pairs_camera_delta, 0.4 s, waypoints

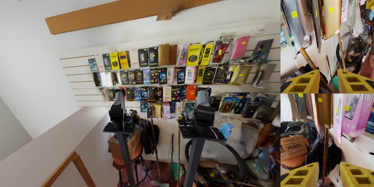R 394 270 857, -62 3 78, 74 -30 60, 27. L -10 274 933, 92 2 38, 35 33 -88, 23. Camera 694, -8 -93 -37

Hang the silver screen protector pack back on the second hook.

R: position x=-1 y=-3 z=-1 rotation rx=+0.6 ry=-0.8 rz=-0.3 grip=+1 | L: grip=+1
